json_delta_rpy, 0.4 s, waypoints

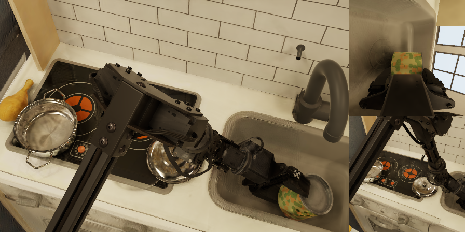R 335 -224 -12, 9 -86 -50, 6 -50 86, 56. Camera 18 -160 653, 48 20 -85, 38 -93 0

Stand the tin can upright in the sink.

{"arm": {"position": {"x": -2.8, "y": 23.8, "z": 18.7}, "rotation": {"roll": -0.6, "pitch": -0.7, "yaw": -0.2}}}
